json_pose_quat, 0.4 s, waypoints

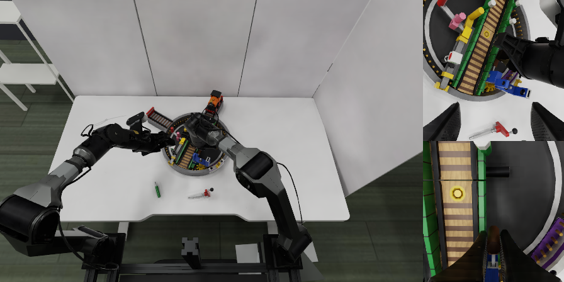R 373 -10 78, 17 -4 -98, -37 -93 -2, 10. L 302 110 207, 32 -55 -77, 3 -81 59, 60. Camera -106 -36 939, 51 -2 -86, 1 -100 3
{"right": {"position": [0.373, -0.010, 0.078], "rotation": [0.005, 0.978, -0.190, 0.089], "gripper": 0.010}, "left": {"position": [0.302, 0.110, 0.207], "rotation": [0.302, 0.939, 0.066, 0.149], "gripper": 0.060}}

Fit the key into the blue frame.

{"right": {"position": [0.367, -0.008, 0.078], "rotation": [0.003, 0.978, -0.190, 0.091], "gripper": 0.000}, "left": {"position": [0.303, 0.110, 0.207]}}
